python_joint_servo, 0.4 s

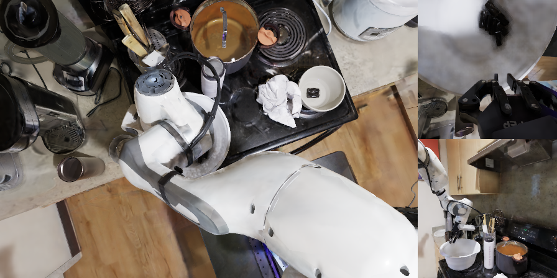R joints -11 11 39 -129 16 126 -82, 395 282 165, -33 22 -92, -94 -18 30, 25. Camera 351 167 916, 6 -3 -100, -37 -93 0
arm.servo_j([-0.196, 0.191, 0.674, -2.259, 0.287, 2.196, -1.437])
arm.gripper.move(0.025)

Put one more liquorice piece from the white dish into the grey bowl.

arm.servo_j([-0.247, 0.247, 0.657, -2.378, 0.311, 2.322, -1.698])
arm.gripper.move(0.024)
